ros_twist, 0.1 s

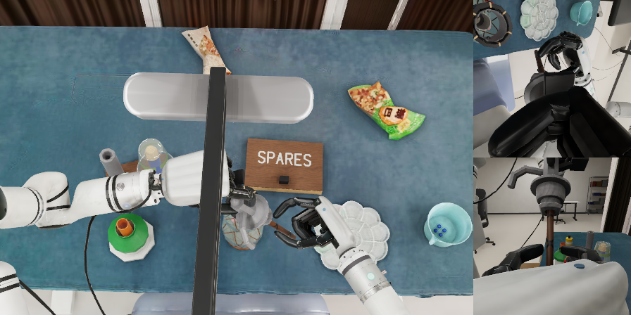R 308 -89 255, -2 100 0, 100 2 -1, 24, tips 2 100 118, -13 123 146, -18 70 92, -34 75 80, -51 77 69. L 305 -28 361, -24 -65 -72, 7 -75 66, 24, tips -2 98 117, 17 122 145, 20 69 88, 37 74 78, 53 77 69. Camera 7 -18 1209, 42 0 -91, 0 -100 0

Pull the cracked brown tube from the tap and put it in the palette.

right_twist: {linear: {x: -0.006, y: 0.012, z: 0.000}, angular: {x: 0.05, y: -0.01, z: 0.01}}
right_gripper: {position: 0.008}
right_thumb: {thumb_x: 0.007, thumb_y: 0.020, thumb_z: -0.035}
right_index: {index_x: 0.001, index_y: -0.048, index_z: -0.012}
right_middle: {middle_x: 0.000, middle_y: 0.000, middle_z: 0.000}
right_ring: {ring_x: 0.000, ring_y: 0.000, ring_z: 0.000}
right_little: {little_x: 0.000, little_y: 0.000, little_z: 0.000}
left_twist: {linear: {x: 0.000, y: 0.000, z: 0.000}, angular: {x: 0.00, y: 0.00, z: 0.00}}
left_gripper: {position: 0.008}
left_thumb: {thumb_x: 0.000, thumb_y: 0.000, thumb_z: 0.000}
left_index: {index_x: 0.000, index_y: 0.000, index_z: 0.000}
left_middle: {middle_x: 0.000, middle_y: 0.000, middle_z: 0.000}
left_ring: {ring_x: 0.000, ring_y: 0.000, ring_z: 0.000}
left_little: {little_x: 0.000, little_y: 0.000, little_z: 0.000}
